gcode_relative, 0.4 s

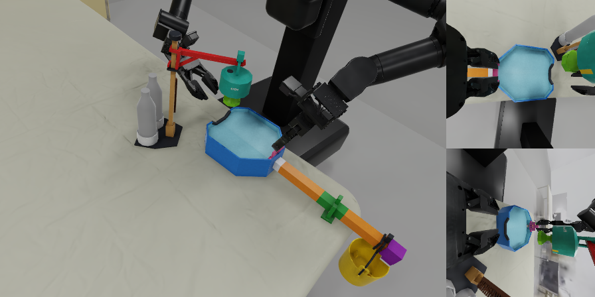R 303 -22 116, -11 90 -43, 99 13 0, 41. L 293 318 139, 5 -34 -94, -99 -13 -1, 21. Camera 989 687 865, -52 -46 -72, -75 65 13

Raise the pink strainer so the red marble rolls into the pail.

T1 G91 G1 X0.0 Y0.0 Z0.0 A0.0 B0.0 C0.0 S40.2
T2 G91 G1 X0.3 Y0.0 Z-5.7 A0.0 B0.0 C0.0 S0.0
